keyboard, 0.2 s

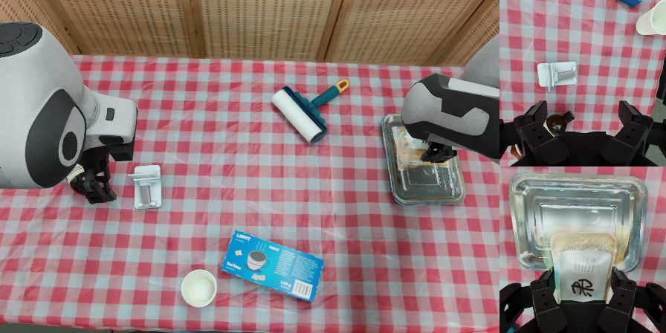R 391 728 341, 0 100 0, 4 0 -100, 61. L -249 629 228, 1 99 -10, 5 -10 -99, 85. Camera 862, 1 93 36, 100 -1 0

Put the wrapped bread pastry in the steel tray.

R> d18 f8 w2 x1 L> x1
